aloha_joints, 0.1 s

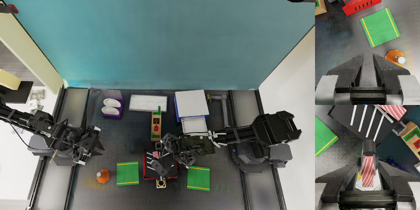R joints 10 9 -1 -6 83 -36, -47 -70 201, 10 0 -100, 68 73 7, 28. L joints -16 -51 53 1 53 -1, -59 251 213, -15 -55 -82, -97 26 0, 14. Camera -232 8 1034, 44 1 -90, 4 -100 1
[-0.284, -0.887, 0.922, 0.009, 0.923, -0.014, 0.23, 0.181, 0.150, -0.018, -0.099, 1.452, -0.623, 0.45]

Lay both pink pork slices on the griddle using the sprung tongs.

[-0.284, -0.887, 0.922, 0.009, 0.923, -0.014, 0.25, 0.268, 0.254, -0.144, -0.111, 1.505, -0.777, 0.00]
